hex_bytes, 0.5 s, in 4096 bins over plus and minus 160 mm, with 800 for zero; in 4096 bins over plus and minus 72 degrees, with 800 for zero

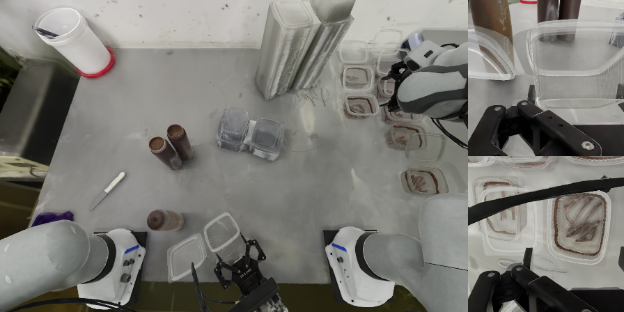R 523 561 446, 1 92 40, -3 40 -91, 87. L -22 642 -37, -53 24 81, 83 -2 55, 82. Camera 717, 0 94 35, 100 0 0

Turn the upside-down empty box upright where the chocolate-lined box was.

8008008008008008000027967738257FE80680E0EA
